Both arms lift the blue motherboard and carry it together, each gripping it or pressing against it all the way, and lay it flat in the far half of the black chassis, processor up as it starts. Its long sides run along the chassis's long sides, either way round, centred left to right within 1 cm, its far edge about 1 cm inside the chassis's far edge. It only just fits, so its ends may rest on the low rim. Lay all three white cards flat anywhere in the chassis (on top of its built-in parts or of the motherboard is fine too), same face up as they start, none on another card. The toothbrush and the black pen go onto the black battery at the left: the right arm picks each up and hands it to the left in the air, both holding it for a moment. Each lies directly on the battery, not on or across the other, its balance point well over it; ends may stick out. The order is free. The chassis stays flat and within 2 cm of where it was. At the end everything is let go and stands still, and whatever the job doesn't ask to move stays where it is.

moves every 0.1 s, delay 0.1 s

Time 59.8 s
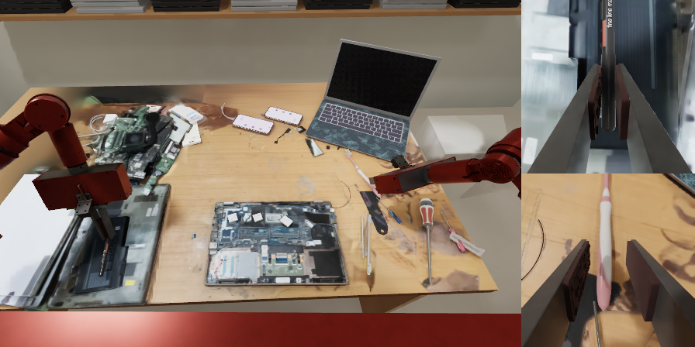C551 R580642356481581555595500532027e643603273 L404642312507591458402500482009e359588293 E500552

R497514499499501500500 L500505499
R498511499e493508497 L500503500
R499507500e495507496 L501504500
R499506500 L501506500
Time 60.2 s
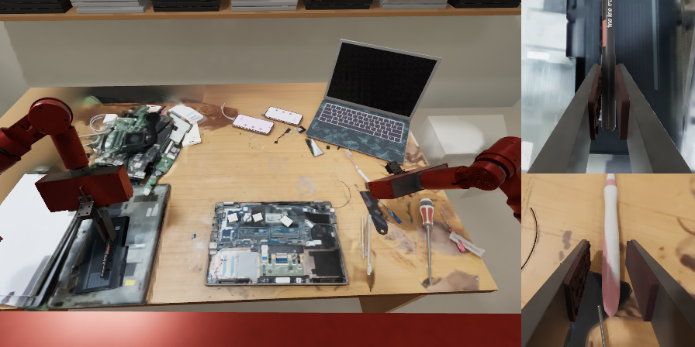C551 R579648355482582554595501531027e641605272 L404644311507591458402500482009e359589292 E500552

R500504500500500500473 L500504500500500500522
R500501500500500500473 L500501500500500500522
R500500500500500500489 L500500500500500500511
R500500500500500500489
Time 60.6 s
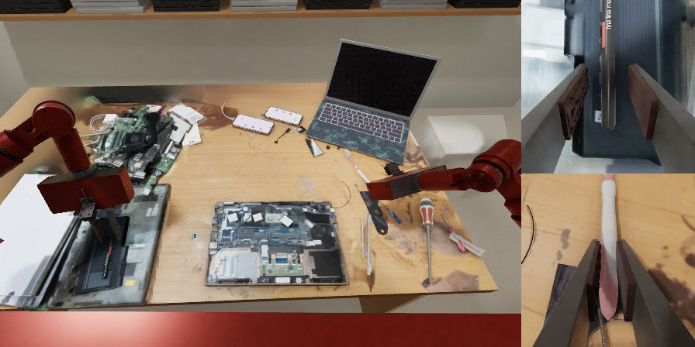C551 R578649355482582554595501531011e640606271 L404645311507591459402500482030e359589292 E500552

R500500500500500500489
hold
R500486500 L500490500
R500472500 L500480500
R481468494 L519474506500500499506
R462469488 L538471511500500500506
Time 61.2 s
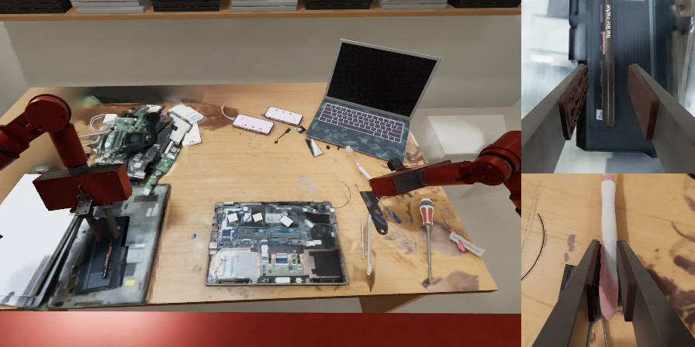C551 R577643354482583554595501530011e639605275 L406641312507591458402500482032e361587294 E500552

R455470487 L545470512
R456470487e457502529 L544470513
R475482492e471505515 L525482508
R493496498 L506495502
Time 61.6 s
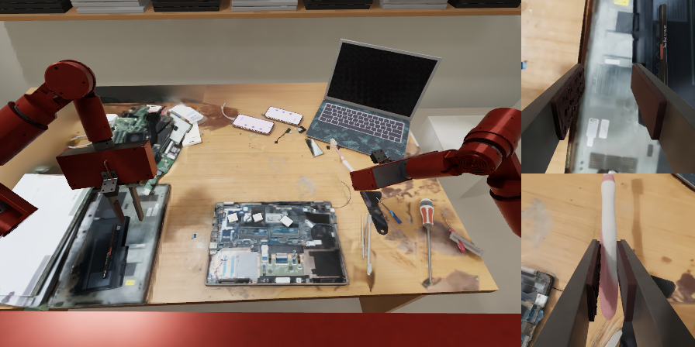C551 R560630349482582554595501531011e626604286 L423629317508591458402500482036e373582304 E500552

hold
hold
hold
L509500504501497499500e505500502
L533502515502489499500e521501506
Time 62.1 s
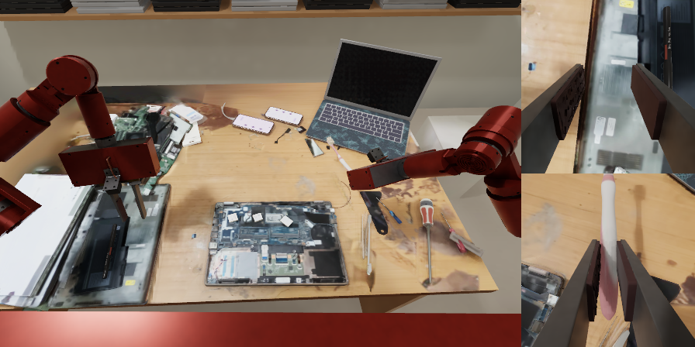C551 R559629349481582554595501531011e624604287 L424628317508591459402500482036e377581305 E500552

L562503526502480499500e541500512
L584502531501474499500e556498513
L594500530500472499500e564494510
L594498524499472499500e565491506
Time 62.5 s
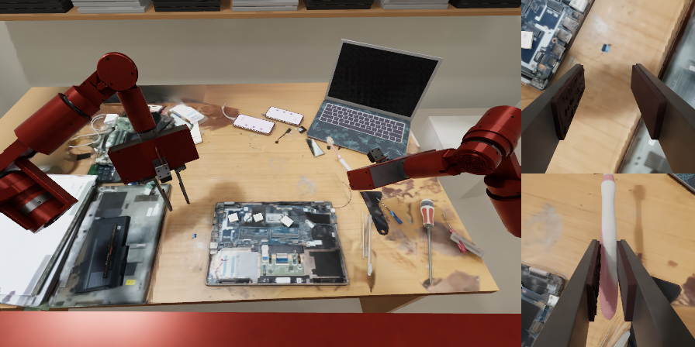C551 R559629349481582554595501531011e624604287 L453630328521591465413501450036e393581308 E500552

L585496516499476500500e560490501
L567496509499482500500e549489498
L541497504499489500500e529493497
L516498501500496500500e512497499
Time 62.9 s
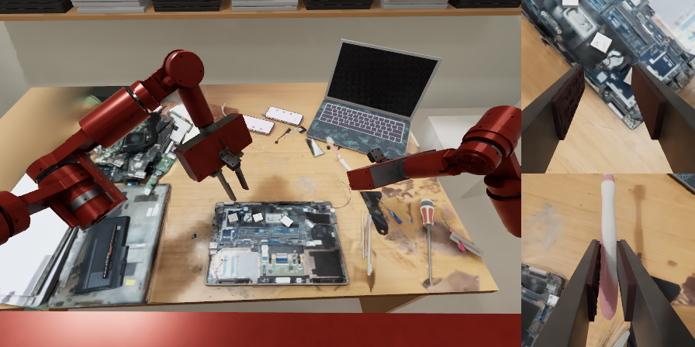C551 R559629349481582554595501531011e624604287 L486629334532591472434500425036e416578309 E500552

L503499500
hold
hold
hold
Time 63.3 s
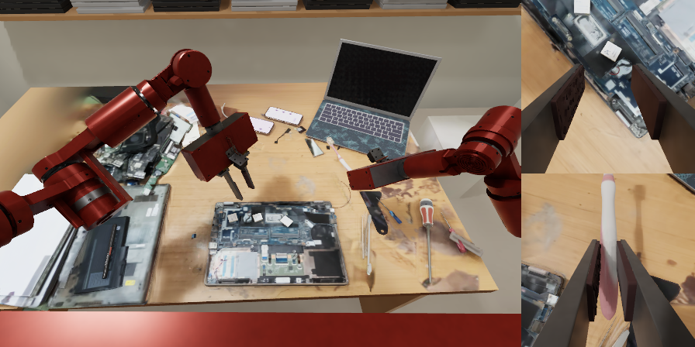C551 R559629349481582554595501531011e623604287 L488628335533591473436500423036e418577309 E500552

R484502498500496500490e492500504
R445507492500487501490e474501512
R404511481499477501490e452501520
R382512467499471501490e438498522
R382511457501470500490e436495518
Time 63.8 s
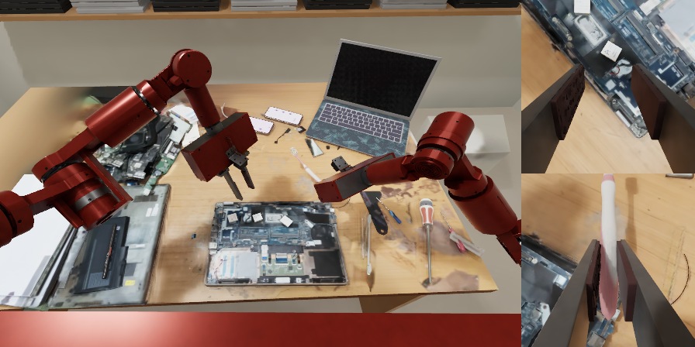C551 R531634343469582547585502553011e611605292 L488628335533591473436500423036e418577309 E500552

R404509456502475499490e444494512
R441504468502484499490e464495506
R477501487501494500490e486498502
R496500498
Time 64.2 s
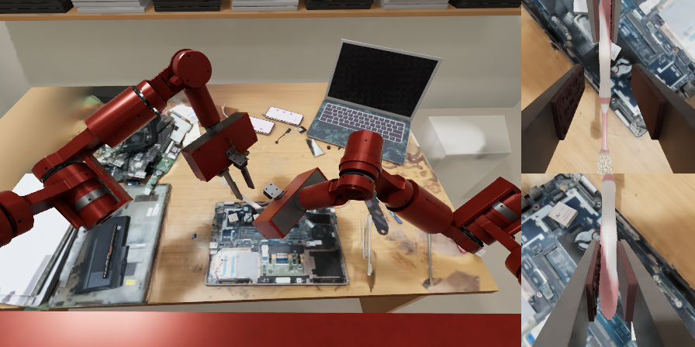C551 R496637328456582537564500577011e591603297 L488628335533591473436500423036e418577309 E500552

hold
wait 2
R501482501
R501464501
R500476501e489495503
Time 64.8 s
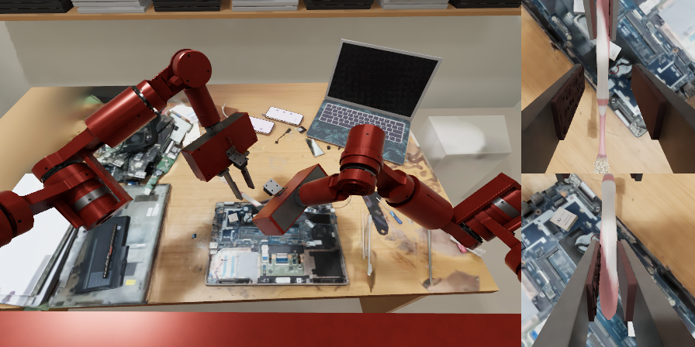C551 R497632328457582537565500576011e590601298 L488628335533591473436500423036e418577309 E500552

R500494500e493504496
hold
hold
L500500500500500500464
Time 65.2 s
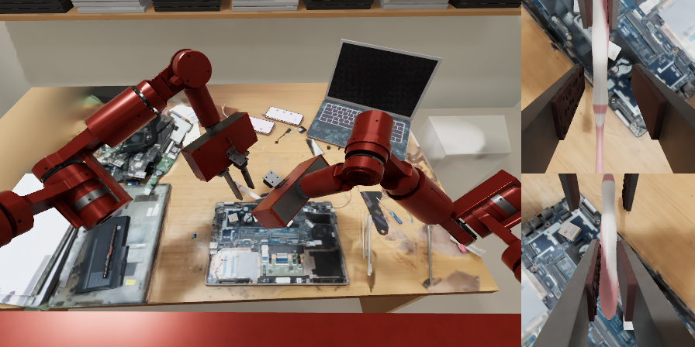C551 R497628329456582538565500576011e588600299 L488628335533591473436500423036e418577309 E500552

L500500500500500500464
L500500500500500500481
L500500500500500500490
L500500500500500500490
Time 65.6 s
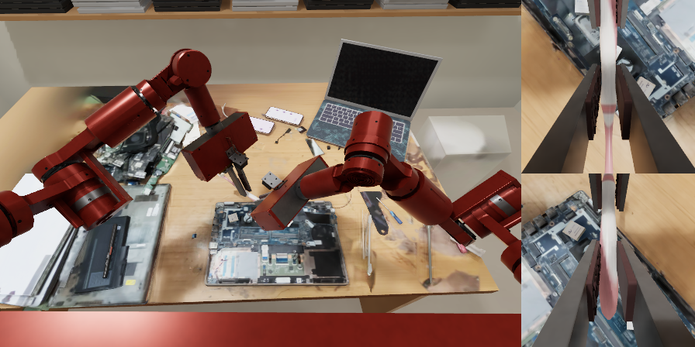C551 R496628328456582537564500577011e587600299 L488628335533591473436501423011e418577309 E500552

L500500500499500500490
hold
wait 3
R499500500499500500525
R500500500499500500525
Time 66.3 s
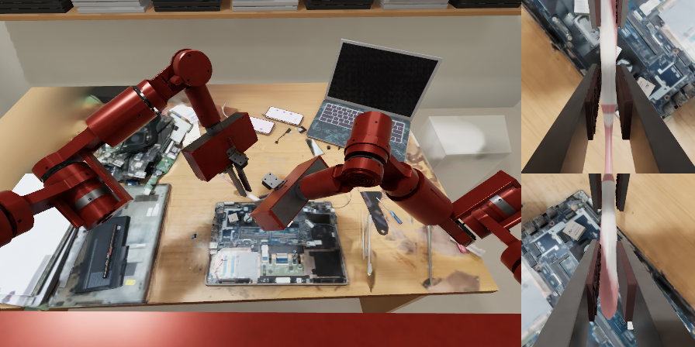C551 R496628328456582537564500577016e587600298 L488628335533590473436500423011e419577309 E500552

R500500499500499500515
hold
hold
hold
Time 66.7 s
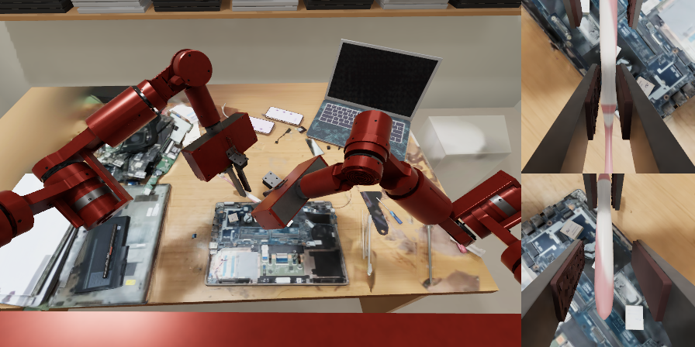C551 R497628328456582536564500577035e587599299 L488628335533590473436500423011e418576309 E500552

R508481493 L488489509
R517463486 L477477519
R511464492e486493503 L467472505501508500490
R502470499e478496500 L460470487501516500490
R499471499 L457471483500518500490
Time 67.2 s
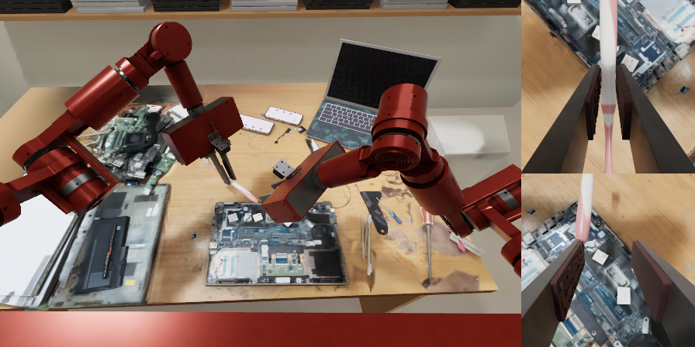C551 R501615325456582537564500577035e585596301 L476619337530591470430500429011e413571311 E500552

R499471499 L457471483500518500490
R499483500e486494501 L476484491500509500490
R499496500e491503496 L495497499
hold
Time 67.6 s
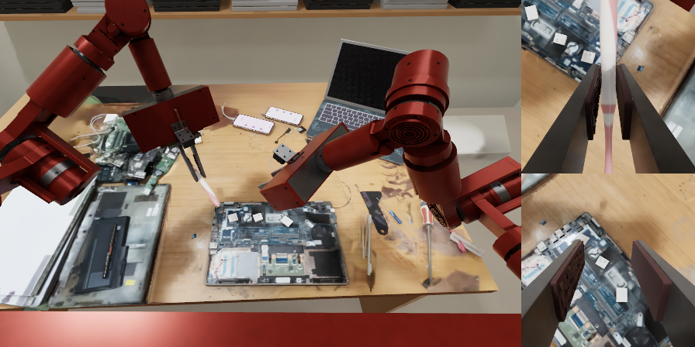C551 R501605325456582537564500577035e579592302 L463610332524591466417501444011e406568313 E500552

hold
hold
L493504500500501500490e494504499
L473517499500504498490e477517497
L447532494500507497490e456532490
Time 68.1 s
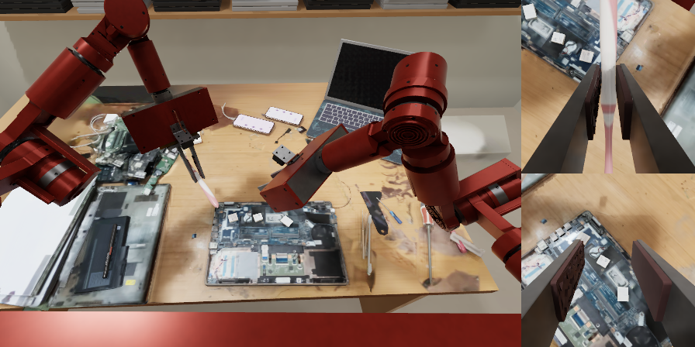C551 R501606325456582537564500577035e579592302 L460612332524591465416501445011e402571312 E500552

L426544486501510498490e440541481
L413549474501513499490e431542470
L407547462500514500490e428537460
L409540453500515502490e431528455
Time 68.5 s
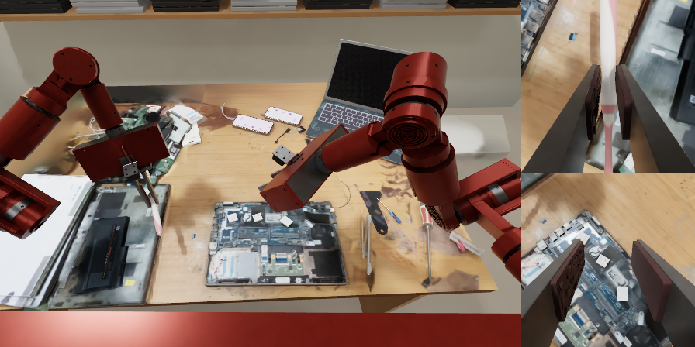C551 R501606325456582537564500577035e579592302 L427630324520591463408505461011e378586303 E500552

L421530451499515504490e442517456
L439519458499513504490e457508464
L464510473499508502490e474503477
L486503489e490500491
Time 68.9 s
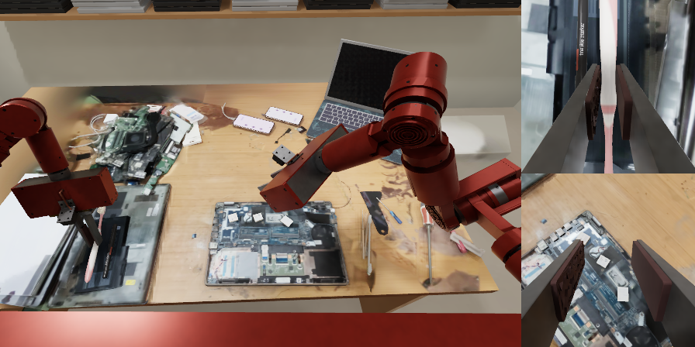C551 R501606325456582537564500577035e579592302 L397641305508591459402500481011e356593287 E500552

L497500498
hold
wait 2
L501506500
L501512500
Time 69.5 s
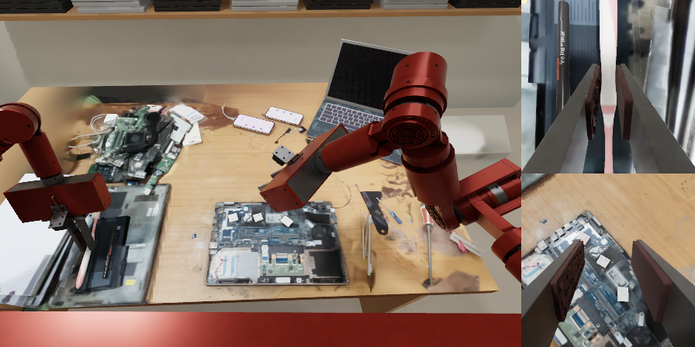C551 R501606325456582537564500577035e579592302 L395642304508591459402500482011e353593285 E500552

L501508500
L500505500
L500506500
L500504500500501500519
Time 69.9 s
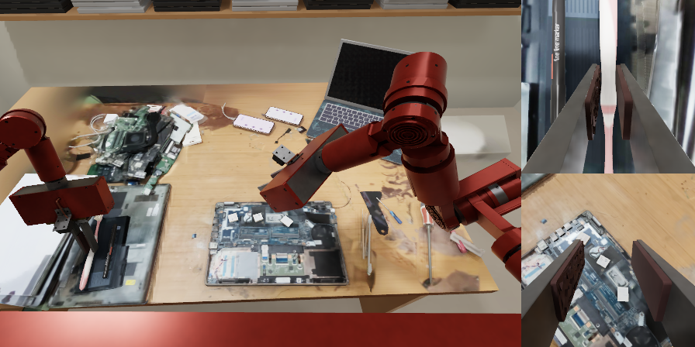C551 R501606325456582537564500577035e579592302 L395645304508591459402500482011e354594284 E500552

L500501500500501500519
L500500500500500501510
hold
hold
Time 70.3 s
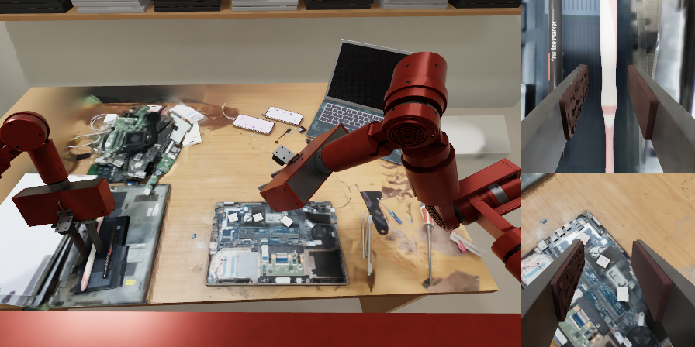C551 R501606325456582537564500577035e579592302 L395646304507591458401500483030e354595284 E500552

hold
L500490500
L500480500
L500474500
L500471500
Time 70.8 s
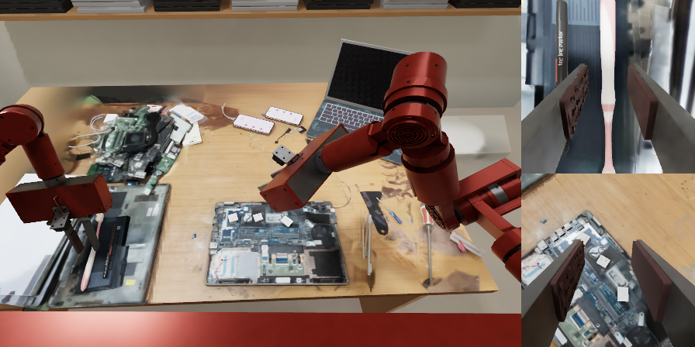C551 R501606325456582537564500577035e579592302 L395641304507591458401499483030e354593285 E500552

L500483501
L500496501
hold
hold
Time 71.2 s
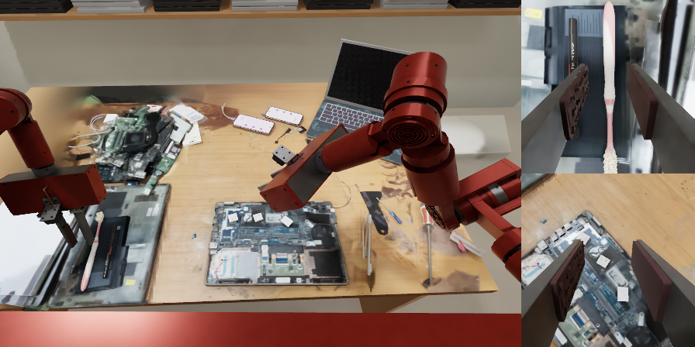C551 R501606325456582537564500577035e579592302 L396634304507591459401500483030e354590287 E500552

hold
hold
hold
hold
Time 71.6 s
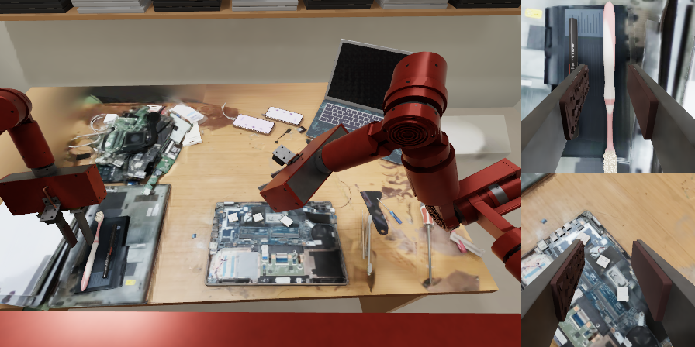C551 R501606325456582537564500577035e579592302 L396634304507591459401500483030e354590287 E500552

hold
hold
hold
hold
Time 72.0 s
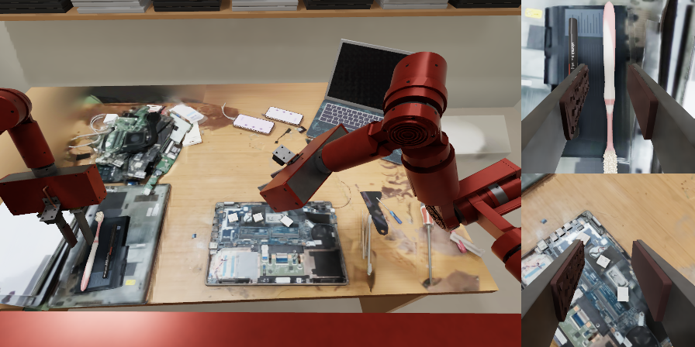C551 R501606325456582537564500577035e579592302 L396634304507591459401500483030e354590287 E500552

hold
hold
hold
hold
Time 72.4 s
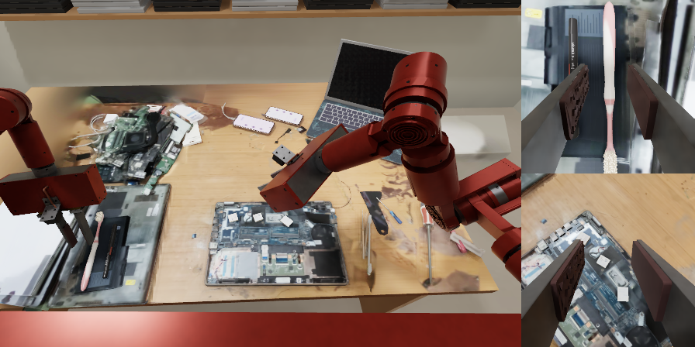C551 R501606325456582537564500577035e579592302 L396634304507591459401500483030e354590287 E500552

done
